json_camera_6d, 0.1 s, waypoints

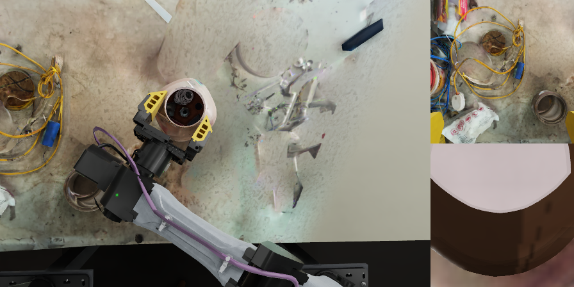R -58 -63 704, 49 -83 27, -86 -51 -4, 78. L -385 27 522, -5 -46 89, 100 3 7, 93. Camera 860, 8 -2 -100
{"right": {"position": [-0.058, -0.063, 0.704], "rotation": [-0.170, 0.210, 0.963, -0.857, -0.514, -0.039], "gripper": 0.078}, "left": {"position": [-0.385, 0.027, 0.522], "rotation": [0.057, -0.887, -0.458, 0.997, 0.030, 0.066], "gripper": 0.093}}

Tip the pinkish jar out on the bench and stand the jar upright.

{"right": {"position": [-0.054, -0.059, 0.680], "rotation": [-0.179, 0.209, 0.961, -0.857, -0.513, -0.048], "gripper": 0.038}, "left": {"position": [-0.385, 0.027, 0.522], "rotation": [0.057, -0.887, -0.458, 0.997, 0.030, 0.066], "gripper": 0.093}}
